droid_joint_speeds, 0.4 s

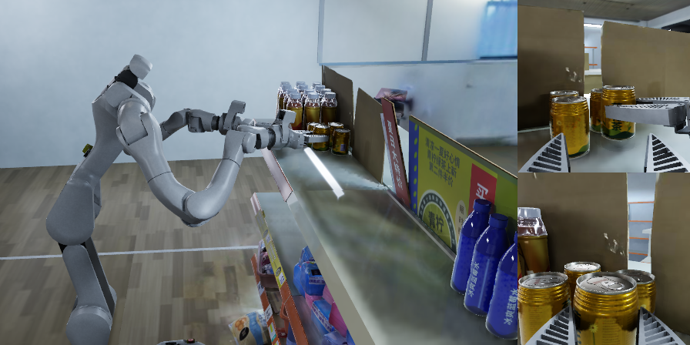R joints -24 -31 -31 -132 60 -46 -33, 638 55 438, 85 50 -16, 50 -87 -2, 61. L joints 78 38 -16 -159 -53 37 17, 513 138 439, 93 -35 -7, -35 -94 1, 79. Camera 160 -1759 975, 13 93 -34, 99 -14 0

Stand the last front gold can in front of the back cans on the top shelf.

[-0.04, -0.02, -0.03, 0.01, -0.05, 0.06, 0.03, 0.83, 0.00, 0.00, 0.00, 0.00, 0.00, 0.00, 0.00, 0.33]
